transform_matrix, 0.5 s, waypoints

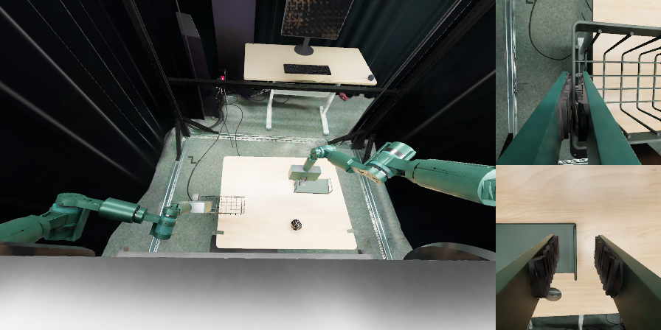R 455 -316 110, -8 0 -100, 5 100 -1, 34. L 297 224 180, 34 -9 -94, -1 -100 9, 6. Base. Camera 60 1 1040, 48 -2 -88, 1 -100 2
right matrix: -0.995 0.050 -0.084 0.455 0.050 0.999 -0.003 -0.316 0.084 -0.007 -0.996 0.110; gripper: 0.034
left matrix: 0.942 -0.009 0.336 0.297 0.022 -0.996 -0.089 0.224 0.335 0.091 -0.938 0.180; gripper: 0.006
base: 0.000 0.000 0.000

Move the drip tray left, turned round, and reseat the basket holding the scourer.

right matrix: -0.995 0.048 -0.087 0.450 0.048 0.999 -0.005 -0.319 0.087 -0.010 -0.996 0.090
left matrix: 0.942 -0.009 0.336 0.297 0.022 -0.996 -0.089 0.223 0.335 0.091 -0.938 0.179; gripper: 0.000
base: 0.000 0.000 -0.001
